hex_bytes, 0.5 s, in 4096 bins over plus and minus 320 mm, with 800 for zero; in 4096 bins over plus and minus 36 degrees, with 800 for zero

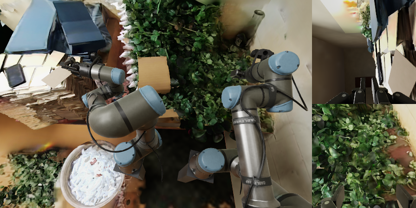R 432 661 502, 11 87 48, 97 2 -25, 87. L -473 648 577, -96 3 27, 2 100 -4, 14. Camera 1098, 0 88 48, 100 0 0

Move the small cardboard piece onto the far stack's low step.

80080080080080080000587D97B79B908714816D71
